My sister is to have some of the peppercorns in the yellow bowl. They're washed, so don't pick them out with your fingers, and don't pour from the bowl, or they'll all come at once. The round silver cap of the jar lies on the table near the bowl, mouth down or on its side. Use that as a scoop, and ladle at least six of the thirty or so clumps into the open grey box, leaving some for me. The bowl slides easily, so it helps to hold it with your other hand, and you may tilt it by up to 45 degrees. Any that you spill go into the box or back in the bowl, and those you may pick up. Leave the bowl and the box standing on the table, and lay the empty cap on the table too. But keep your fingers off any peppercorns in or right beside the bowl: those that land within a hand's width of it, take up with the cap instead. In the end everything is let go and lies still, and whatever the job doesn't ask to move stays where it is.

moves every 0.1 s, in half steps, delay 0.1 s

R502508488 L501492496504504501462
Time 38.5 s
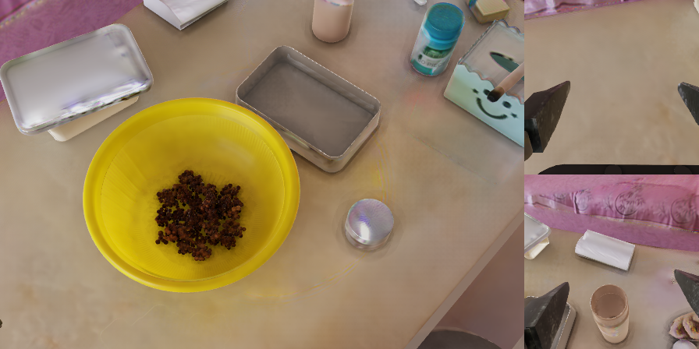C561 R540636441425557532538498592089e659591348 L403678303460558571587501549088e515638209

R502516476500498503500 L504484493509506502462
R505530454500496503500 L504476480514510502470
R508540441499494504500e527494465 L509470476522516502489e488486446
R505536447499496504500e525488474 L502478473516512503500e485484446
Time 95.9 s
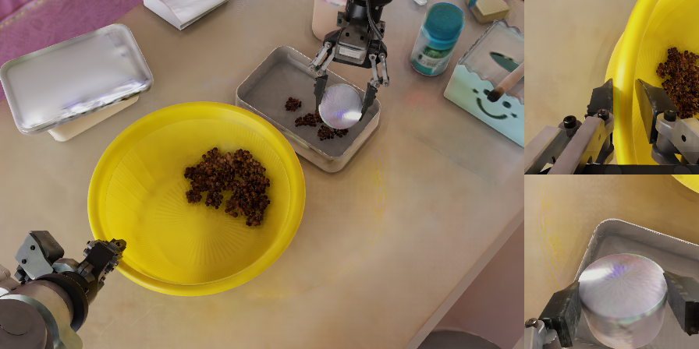C561 R531696381485585450403497524064e613599372 L454693327513577562558443558020e446588202

R500498503495504493490e484482516
R499498504e496480515
R505498507
R505498507
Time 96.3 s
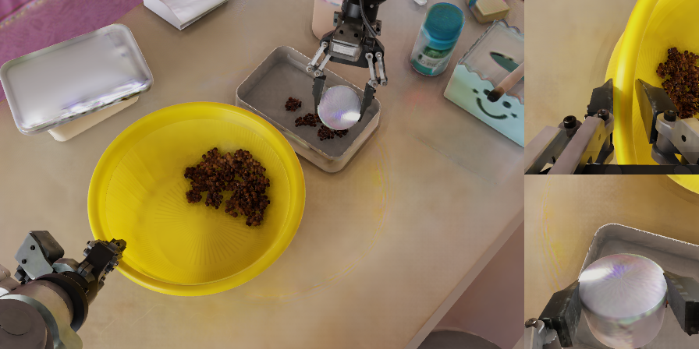C561 R531696381487585448403500525064e610598373 L454693327513577562558443558020e446588202

R502498504
R502496504
R500498503
hold
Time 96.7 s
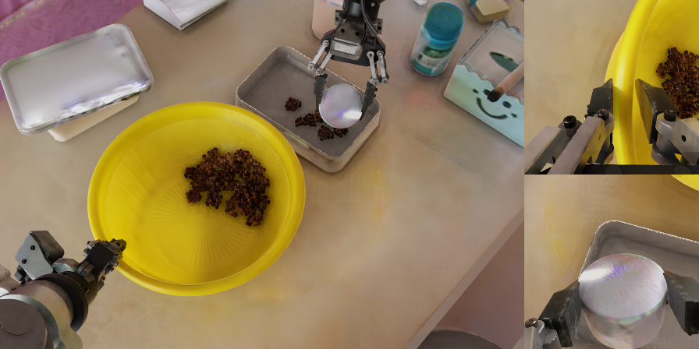C561 R531696382487585449403500526064e611597374 L454693327513577562558443558020e446588202

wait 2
R501484496
R504470493
R514456480502496504490
R521450468504492508490e557448514
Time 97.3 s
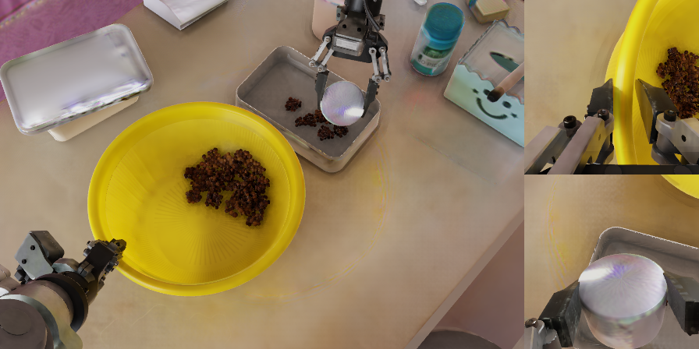C561 R532690380486585449403499525064e615594374 L454693327513577562558443558020e446588202

R528466461505482512490e559446513
R535484461511474515490
R527494462511470517490
R527498462511468517490
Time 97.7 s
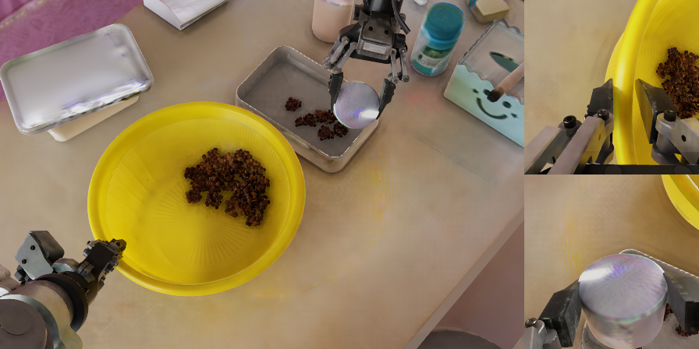C561 R536685373484586452401487509064e625587375 L454693327513577562558443558020e446588202

R522502464510468519490
R522502464510468519490
R523502467513468519490
R520500467513468519490
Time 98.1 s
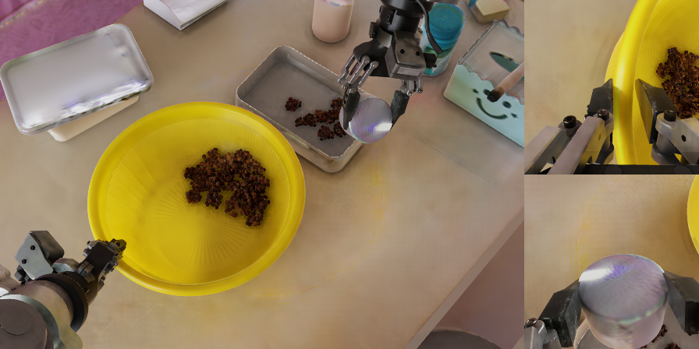C561 R540686368482588457405473485064e632584374 L454693327513577562558443558020e446588202

R521498466511468517490
R521500466511468517490
R521500466511468517490e515442513
R524500465511468515490
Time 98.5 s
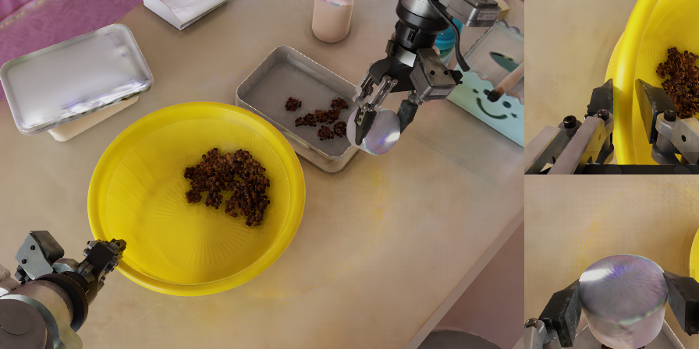C561 R542686363480589460414464464064e637580373 L454693327513577562558443558020e446588202

R527498471514466514490
R520496470513466516490
R523498467512466513490
R521498468514466514490
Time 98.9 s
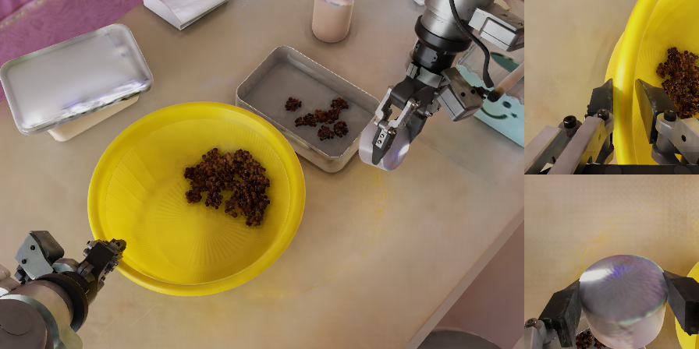C561 R547686357478591465432460438064e640569375 L454693327513577562558443558020e446588202

R518498466513468516490
R520500464511468515490
R522504464512468513490
R521506466514468512490
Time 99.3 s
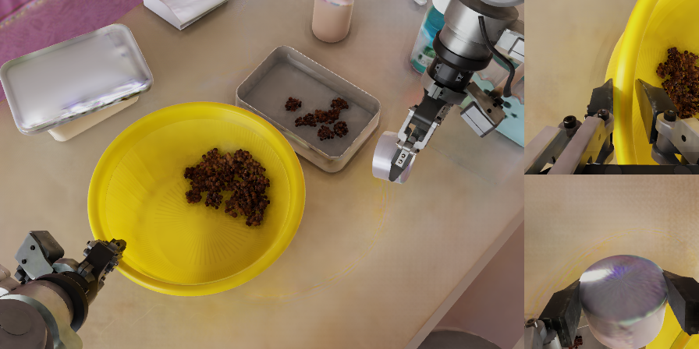C561 R550686352476592470454462420064e644566373 L454693327513577562558443558020e446588202

R522510464514468512490
R518512466512466513490
R519518469514466512490
R515522473514468512490
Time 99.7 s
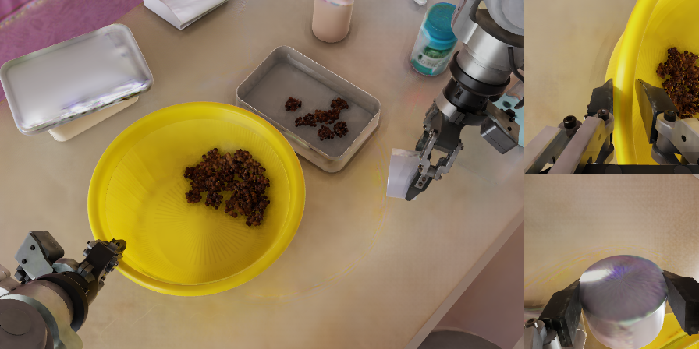C561 R553689348474593475479469407064e646564372 L454693327513577562558443558020e446588202

R512526476512468510490e492496506
R511530483514468509490e488500508
R505530491515466510490
R501530493515466510490
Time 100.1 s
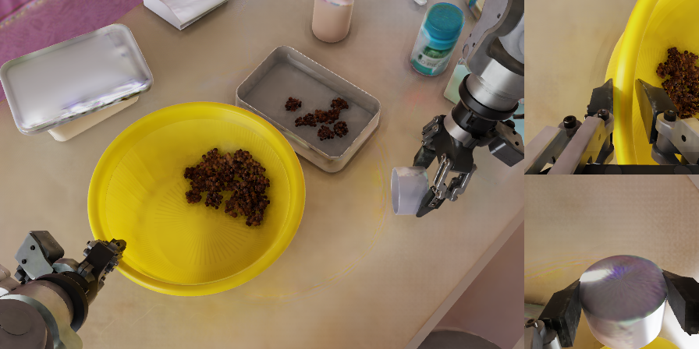C561 R554694345472594479504479402064e644565373 L454693327513577562558443558020e446588202

R502534494515468510490
R504536493514468509490
R506536492513468506490
R504532493513472506490
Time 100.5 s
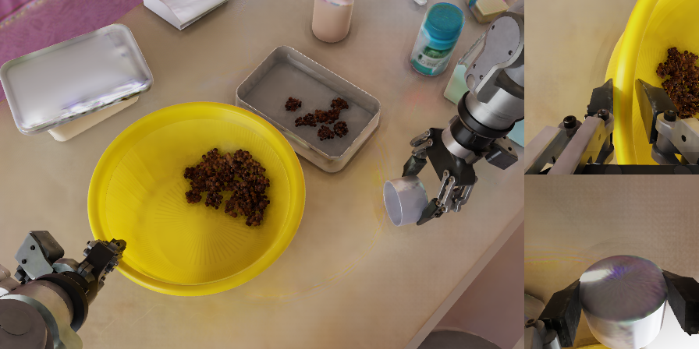C561 R554700346470594483529492405064e642567374 L454693327513577562558443558020e446588202

R504522493507482504490
R505518494504488501490
R503518497504490501490
R502518494504492501490
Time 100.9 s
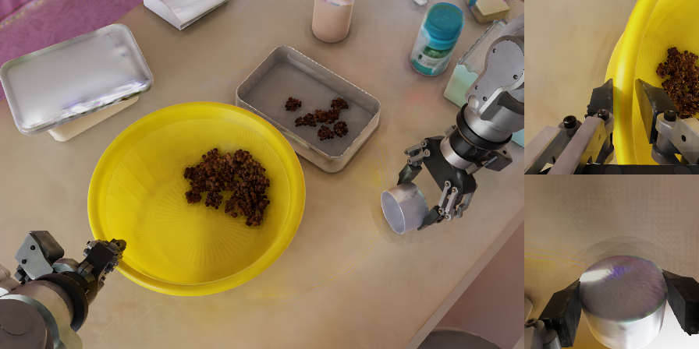C561 R554704345470594485539498408064e640569374 L454693327513577562558443558020e446588202

R502518494503492503490
R501516496
R504518498
R503512497
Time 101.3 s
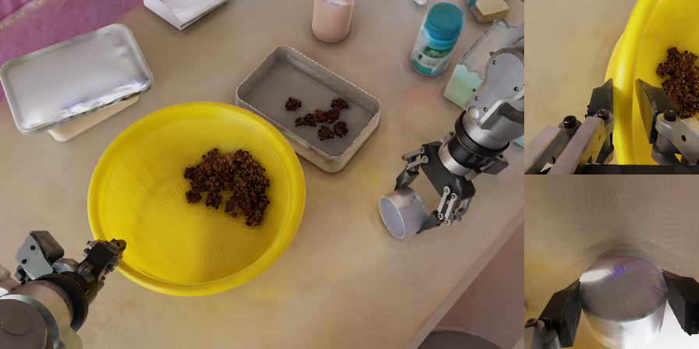C561 R554707345469594485542500409064e639570375 L454693327513577562558443558020e446588202

R503506497
hold
hold
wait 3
R500500500501500498525 L500500500500500500531
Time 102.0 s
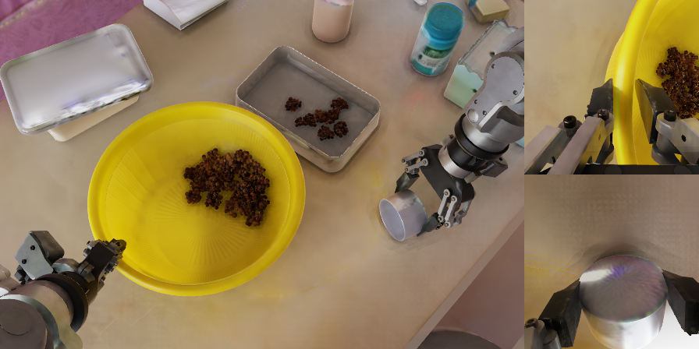C561 R554707345469594485542500409064e639571375 L454693327513577562558443558020e446588202

R500500500501500498525 L500500500500500500531
R498498499500500500522 L500498500500502500528
R498498499500500500509 L502498501501502498511
hold
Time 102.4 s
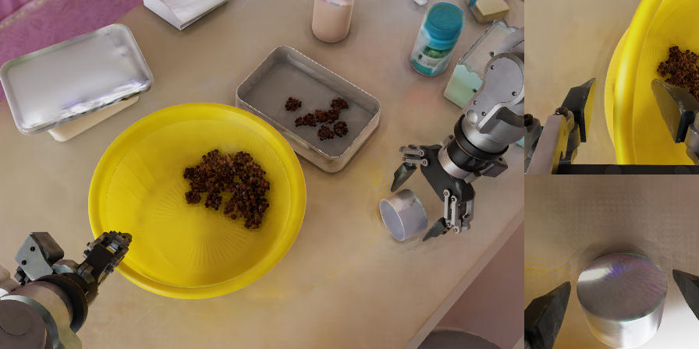C561 R554708345469594486542500409088e639571375 L454693327514577562558443558050e446588202

hold
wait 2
R505484504 L499484492
R509468505 L495472481
R514442509 L492446472
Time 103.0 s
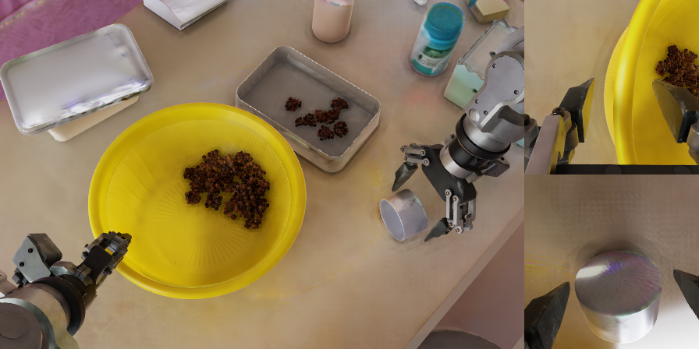C561 R555705345470594485542500409088e641568374 L453691324514577562558443558050e446585199

R515422510 L496428471
R511412512 L497414476
R508410512 L501412480
R504428508 L501430490
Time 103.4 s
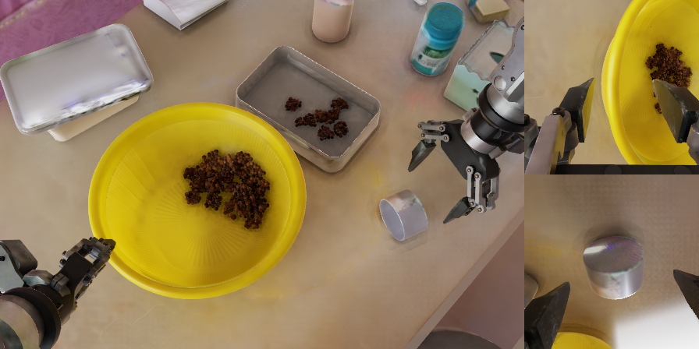C561 R558689346470594485542499409088e649560370 L451676318514577562558443558050e446578191

R502446507 L501450496
R502472504 L504476498
R499488504 L503490500
hold
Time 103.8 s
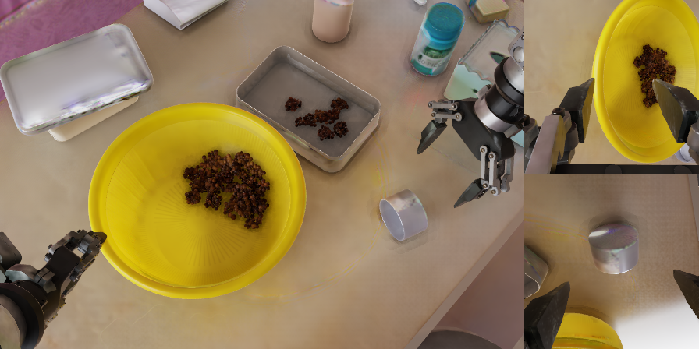C561 R559682347470594486542500409088e653555367 L451670317514577562558443558050e446575188

hold
hold
hold
hold
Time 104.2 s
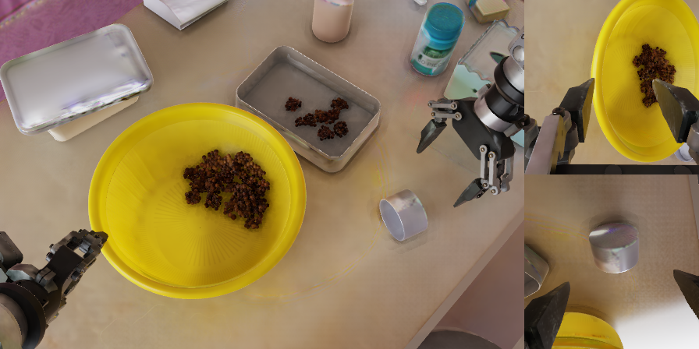C561 R558682347470594486542500409088e653555367 L452670317514577562558443558050e446575188

hold
hold
hold
hold
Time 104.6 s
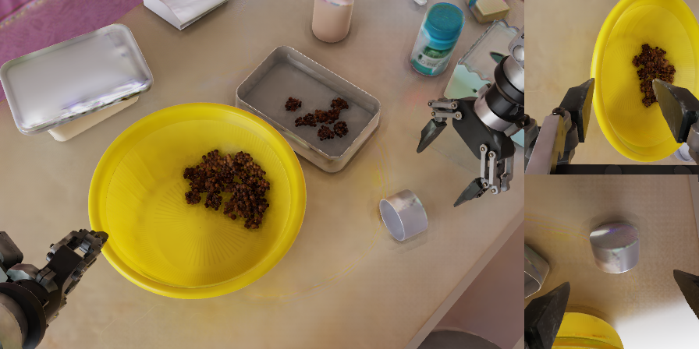C561 R559682347470594486542500409088e653555367 L452670317514577562558443558050e446575188

hold
hold
hold
hold
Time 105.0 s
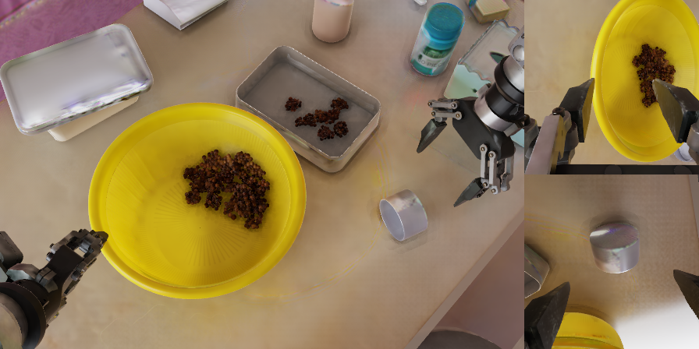C561 R559682347470594486542500409088e653555367 L452670318514577562558443558050e446575188

done
